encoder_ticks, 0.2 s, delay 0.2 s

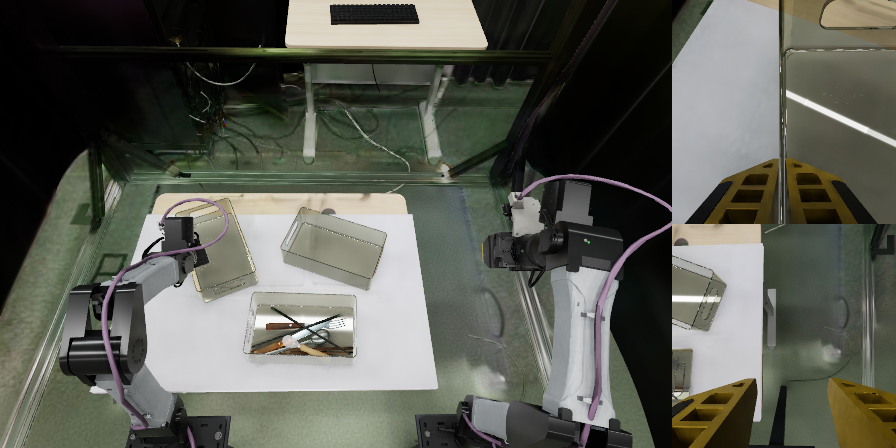R joints -13 76 97 -82 -7 -11, 277 -350 319, 49 1 -87, 1 -100 -1, 46. L joints 1 101 55 -8 -14 -18, 421 361 67, 57 26 -78, 41 -91 -1, 3. Camera -103 -1 959, 57 -3 -82, -1 -100 3
1904,2916,3154,1111,1973,1923,46,2062,3195,2672,1962,1885,1849,3

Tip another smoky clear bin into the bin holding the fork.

1904,2916,3154,1111,1973,1923,46,2067,3205,2667,1956,1893,1827,0
